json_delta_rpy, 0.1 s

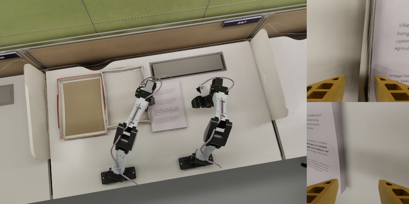R 320 -298 84, 1 42 -91, -3 -91 -42, 48. L 403 0 44, 12 0 -99, -2 -100 0, 33. Camera 81 10 1431, 22 -4 -98, -18 -98 0

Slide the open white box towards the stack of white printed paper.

{"right": {"position": {"x": 0.3, "y": -0.3, "z": 0.4}, "rotation": {"roll": -0.1, "pitch": -0.1, "yaw": 0.0}, "grip": 0.50}, "left": {"position": {"x": -0.1, "y": -0.1, "z": -0.4}, "grip": 0.23}}
